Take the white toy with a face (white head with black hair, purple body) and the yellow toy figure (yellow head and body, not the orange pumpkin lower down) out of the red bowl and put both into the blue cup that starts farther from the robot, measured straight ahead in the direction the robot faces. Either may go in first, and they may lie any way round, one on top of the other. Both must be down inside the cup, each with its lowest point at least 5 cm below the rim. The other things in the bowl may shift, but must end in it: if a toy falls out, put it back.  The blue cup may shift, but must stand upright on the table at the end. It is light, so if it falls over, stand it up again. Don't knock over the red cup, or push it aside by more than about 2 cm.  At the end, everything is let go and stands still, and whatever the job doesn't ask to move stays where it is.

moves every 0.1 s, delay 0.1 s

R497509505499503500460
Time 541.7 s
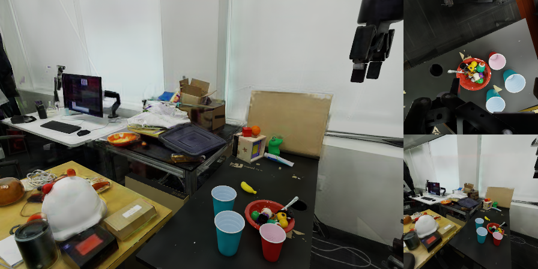C521 R589518369503600499421502439088e665434281

R495518510499506500460
R491530517498510500460
R489539523497513500470
R488542525496514500479
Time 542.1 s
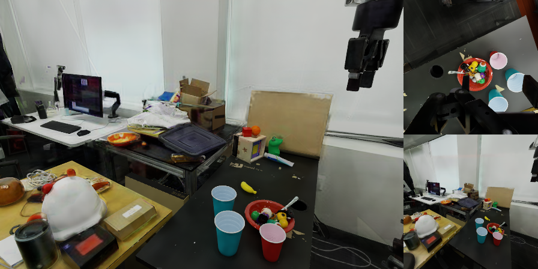C521 R587524372503600498417501444058e662433284

R488543527496515501487
R487543528496515501500
R486542528496515501500
R489531523497512500500
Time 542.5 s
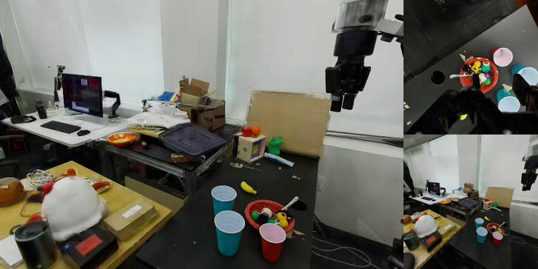C521 R584537378502600494411499455045e654430294

R488530524497512500500
R486530526497513500500
R484534529497515501500
R487528525497512501500
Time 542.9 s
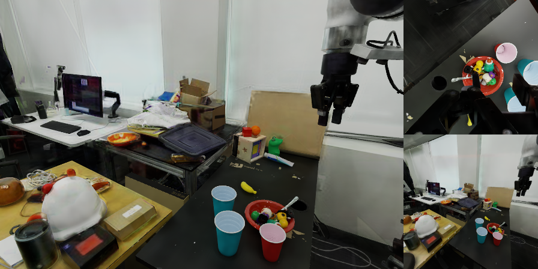C521 R582547383502600491406499466045e647429303

R487531526497513501500
R486532528497513500500
R484536530497515500500
R486529526497512500500
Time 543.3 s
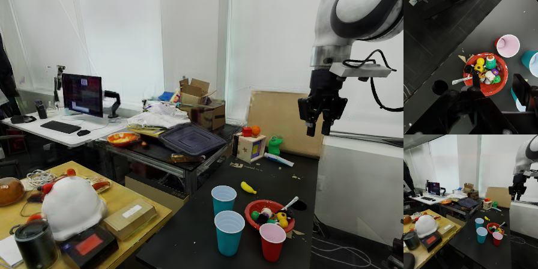C521 R579557389501599489403498477045e640431313

R486532527497512500500
R485534528497513501500
R484537530497515501500
R487530526498512501500
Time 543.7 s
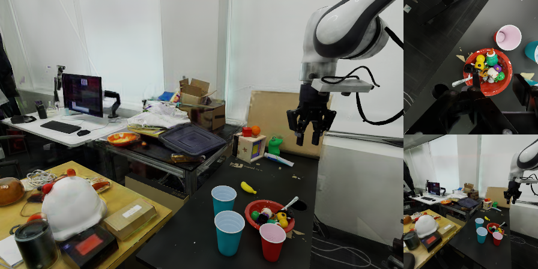C521 R576566394499599486401497488045e633433323

R487532527497512500500
R485534528497513500500
R484538531497515501500
R486531527498512501500
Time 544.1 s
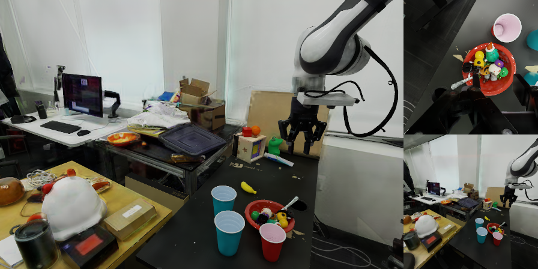C521 R573576400498599484400497499045e627438332

R487534526497512500500
R486536526497513500500
R484540527497515501500
R486533524498512501500
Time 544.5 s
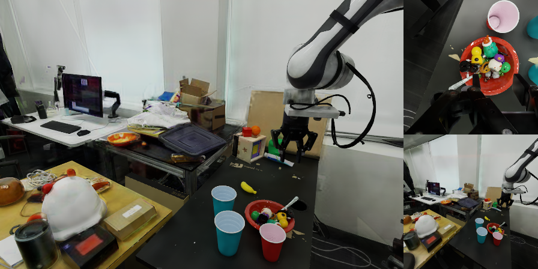C521 R570586405496598481401498511045e622444341

R487537522498513501500
R486539520497514501500
R485543520497515501500
R487535517498512500500
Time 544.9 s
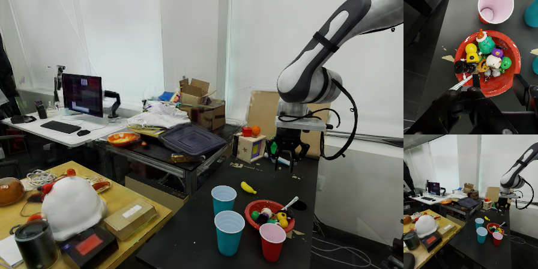C521 R568597408493598479403498523045e617451348

R487538515498513500500
R486541512497514501500
R485544511497515501500
R486537509498512501500
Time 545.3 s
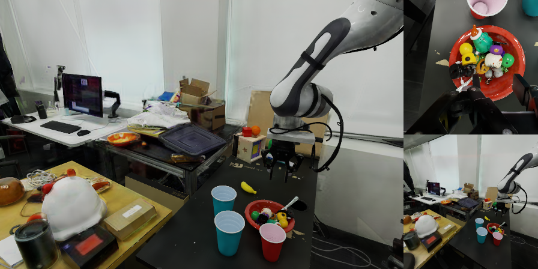C521 R566608410491597478406499534045e613459354

R486534507498512501500
R487530505498511501500
R487526505498510502500
R488523505499509502500
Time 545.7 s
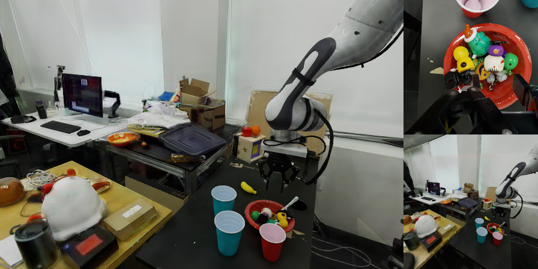C521 R564618410490597477409501543045e610466358

R489519505499508502500
R491515505499507502500
R491512505499506501500
R492510505499505501500
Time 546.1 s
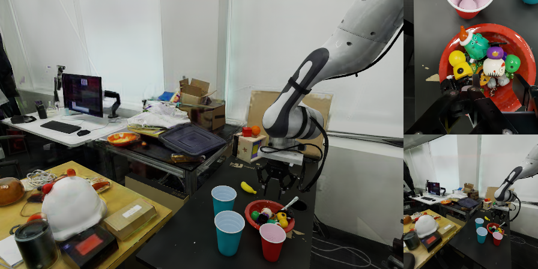C521 R563623409489596476412501547045e609470360

R492510505499505502500
R492510504500505502500
R492510504500506502500
R493508504500505502500
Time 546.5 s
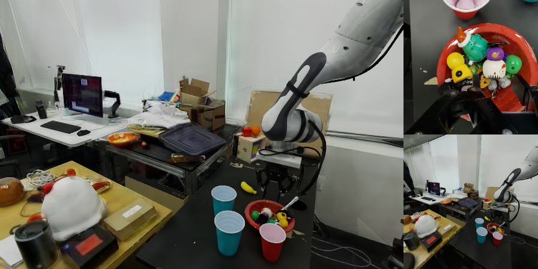C521 R562626409488596476413501549045e608471361

R493505504499504502500
R494502505499503502500
R494501506500503502500
R494500506500503502500
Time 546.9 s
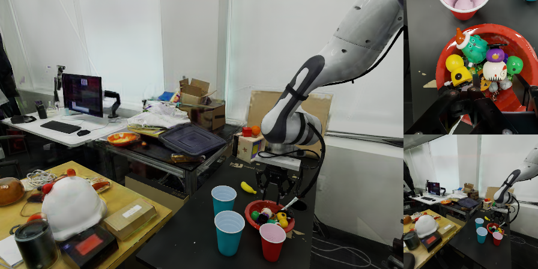C521 R562627409488596476414501550045e608472362

R494500505
R495501504
R497501503
R499501502
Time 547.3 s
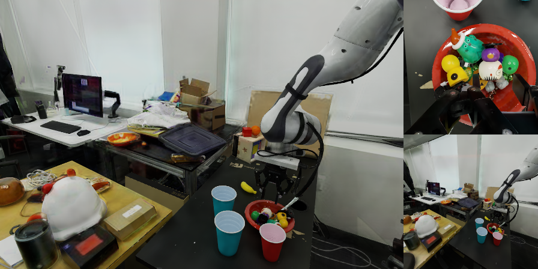C521 R561627410485596476415500552045e608473362

hold
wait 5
R499507498500497499500
R498515496500495499500
R497522494500495499500
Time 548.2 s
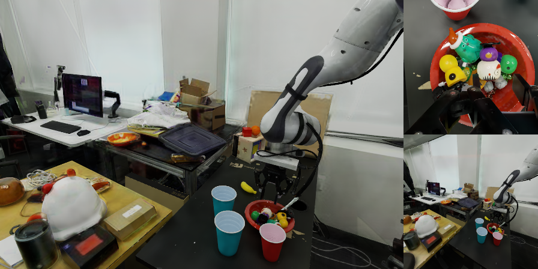C521 R560628410485596476415500553045e608474363

R497525494500495499500
R498524496501495499500
R499517499501495499500
R499514500501496499500
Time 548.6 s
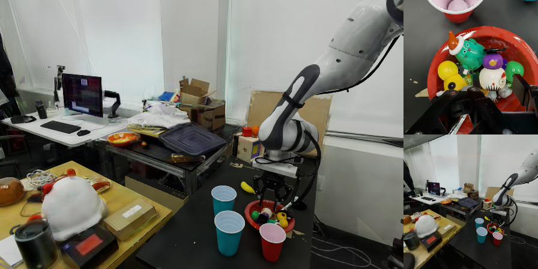C521 R560634407486596475414501552045e607478364

R499511500501496499500
R499510500501496499500
R499510499501496499500
R499511499501496499500
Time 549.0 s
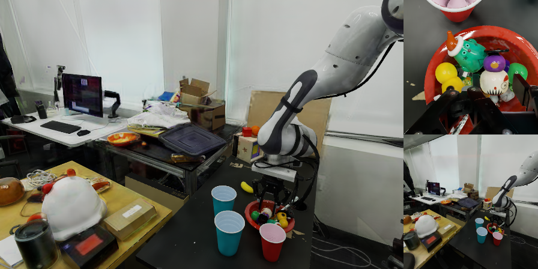C521 R559637407486596475414501551045e606480365

R499510499502496499500
R499508500502496499500
R499507500501496500500
R500505500501496500500
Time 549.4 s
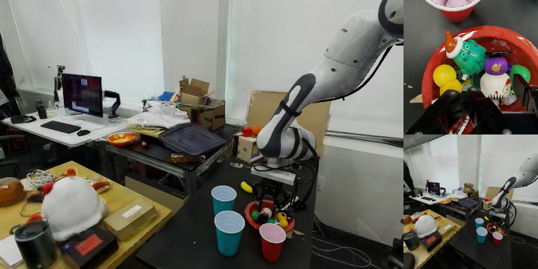C521 R559639406486596475414501551045e605482366

R500504501501497500500
R501502501501497499500
R501502501501497499500
R501501501501497499500
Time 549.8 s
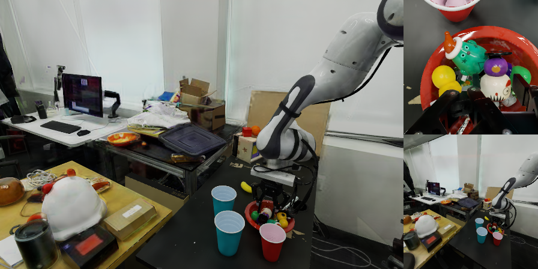C521 R558640407486596475414501551045e605483366

R501501500501497499500
R501501500501497499460
R502501500501497499460
R502501501501498499460
R503501502501499499465
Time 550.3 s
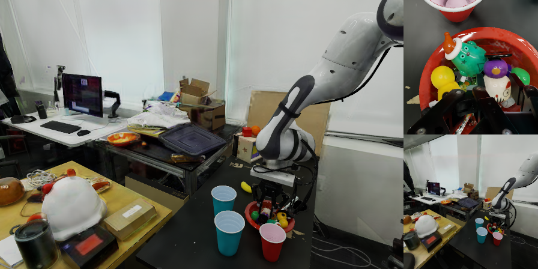C521 R558640406487596475413501549035e605483365

R503501502500499500465
R503501502500500500465
R502501501
R502501501
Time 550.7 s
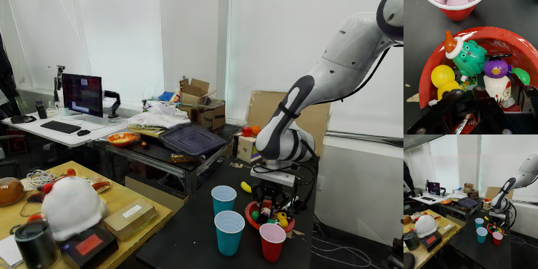C521 R558640407487596476413501549035e605483365

hold
hold
hold
hold
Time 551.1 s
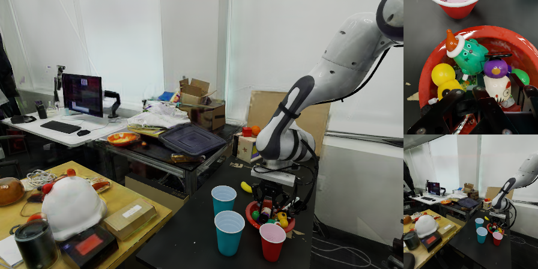C521 R559640407487596476413501549035e605482365

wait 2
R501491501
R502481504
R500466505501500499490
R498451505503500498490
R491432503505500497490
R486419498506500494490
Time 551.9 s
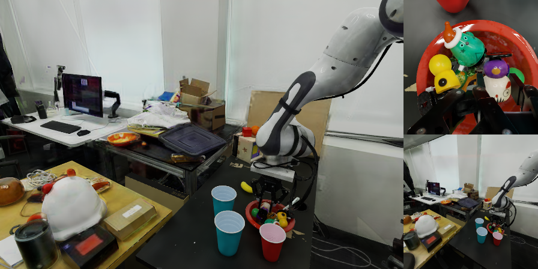C521 R558633412487597480412498548030e604478363

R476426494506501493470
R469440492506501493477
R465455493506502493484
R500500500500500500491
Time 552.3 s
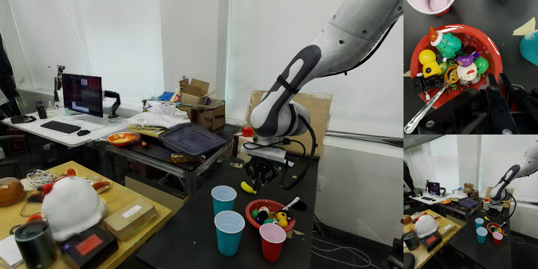C521 R549617414491599488412498547006e602470356

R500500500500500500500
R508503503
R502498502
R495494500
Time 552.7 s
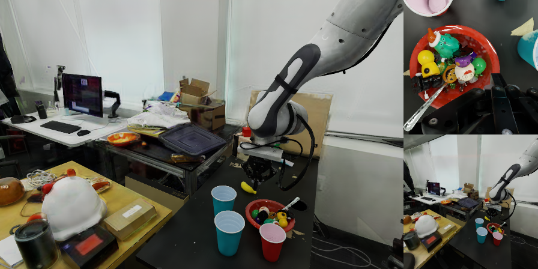C521 R549617414493599489412499547000e601469354

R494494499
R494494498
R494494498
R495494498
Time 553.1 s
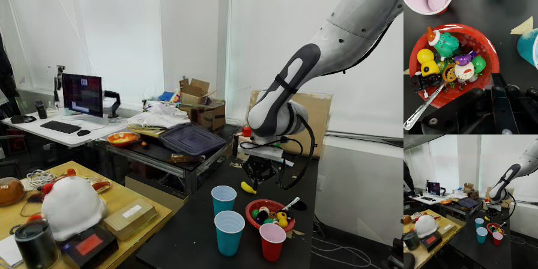C521 R549617415493599489412499547000e601469354

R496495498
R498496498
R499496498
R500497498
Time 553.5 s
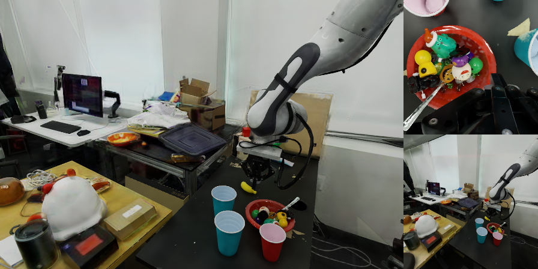C521 R547616415492599489412498547000e601469354

R501498498
R502499497
R502500497
R502500497
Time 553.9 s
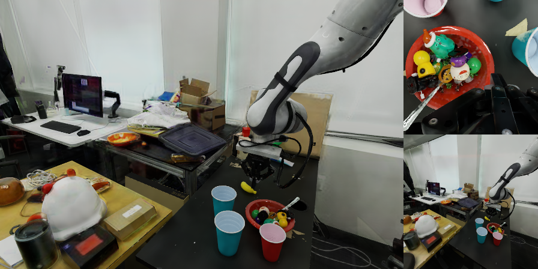C521 R547616415491599489412498547000e601469354

R507507494494497498540
R511513492489494497540
R510513494490495497540
R510516500489495497531
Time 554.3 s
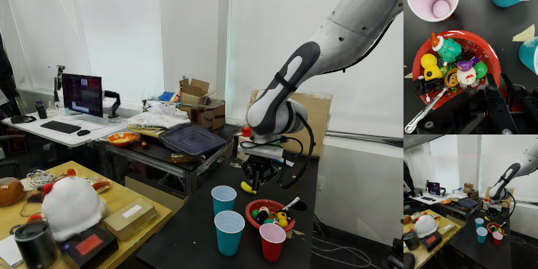C521 R550617411494598483410502543020e601470355

R508519502489494497523
R506521503488494497514
R505521505490494497506
R503518506492496498500
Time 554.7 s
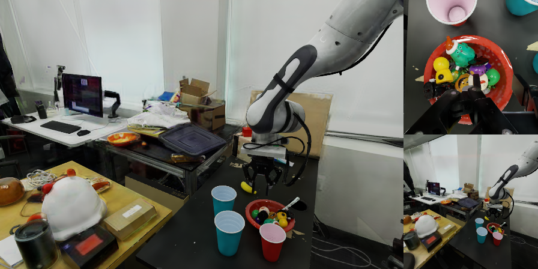C521 R552620409497596472408508538044e602473357

R503517506493496498500
R504515506493496497500
R504515505493496497500
R505515506493496497500
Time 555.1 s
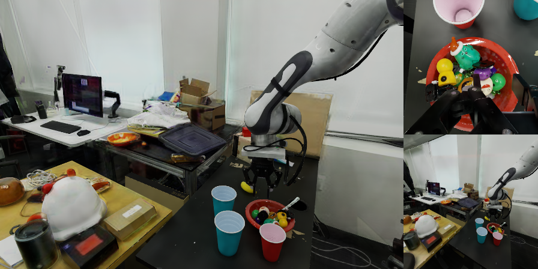C521 R554622409499594467407512535044e602476360

R504514506495496497500
R503512507496497498500
R502510508498498498500
R502508507
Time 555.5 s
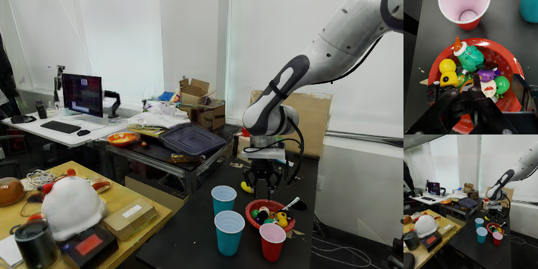C521 R554624409501593463406513532044e601479361

R502507507
R502507507
R501506507
R500505506
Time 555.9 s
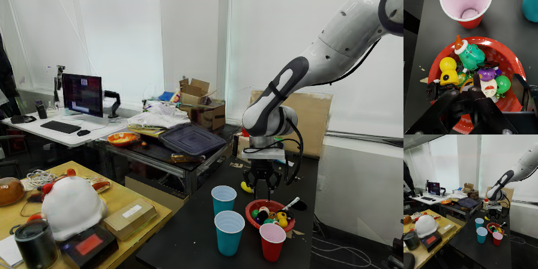C521 R555625409502593463406514530044e602481362

R499503503
hold
hold
R499498499
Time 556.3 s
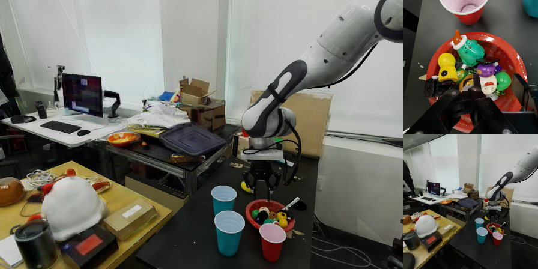C521 R554627411502593462406515531044e602483363

R500498499
R501498499
R502498499
R502498499
R502498499
R502498499
R502498499
R505506497500501499500
R508514495499501498500
R509522492
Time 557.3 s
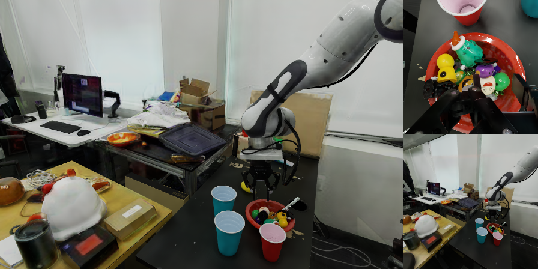C521 R555627410502592462406515532044e602483363

R508527491
R506528491
R503521496
R499519498
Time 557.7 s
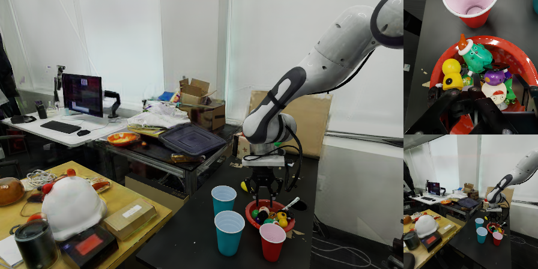C521 R557632407504591460407518531044e601485364

R497517500503501501500
R496516500503501501500
R496515500503501501500
R495515500503501502500
